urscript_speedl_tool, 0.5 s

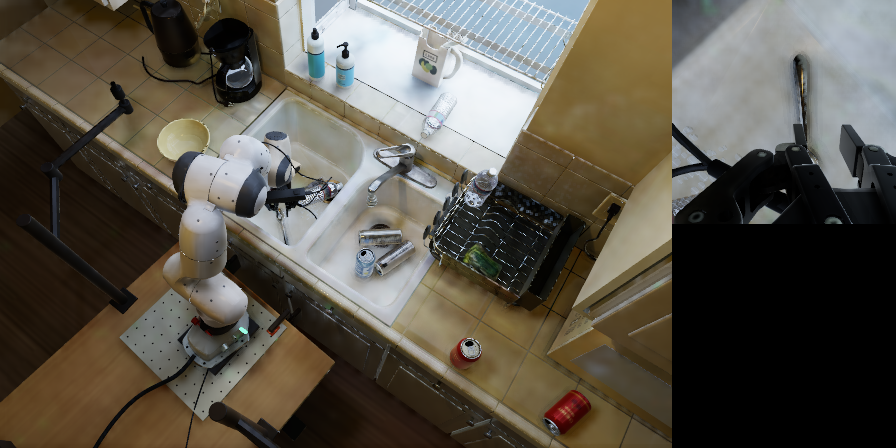R -196 1539 834, -4 96 -29, -98 -9 -18, 31. Camera 1417, 0 89 46, 100 0 0

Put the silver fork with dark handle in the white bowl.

speedl(in_tool([-0.034, -0.004, 0.125, -0.03, 0.02, -0.19]), a=5)
rq_move(163)
